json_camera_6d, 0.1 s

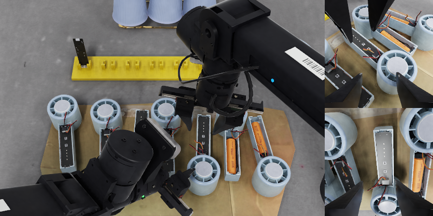R 73 35 707, -11 61 78, 98 18 -1, 39. L 31 97 679, 63 -12 77, 65 63 -43, 38. Camera 700, 0 -55 -83
{"right": {"position": [0.073, 0.035, 0.707], "rotation": [0.150, -0.769, 0.622, 0.983, 0.184, -0.010], "gripper": 0.039}, "left": {"position": [0.031, 0.097, 0.679], "rotation": [0.435, -0.768, -0.470, 0.646, 0.630, -0.430], "gripper": 0.038}}

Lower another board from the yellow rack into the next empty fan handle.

{"right": {"position": [0.072, 0.027, 0.701], "rotation": [0.186, -0.752, 0.632, 0.968, 0.251, 0.014], "gripper": 0.039}, "left": {"position": [0.015, 0.052, 0.675], "rotation": [0.341, -0.787, -0.515, 0.728, 0.567, -0.385], "gripper": 0.039}}
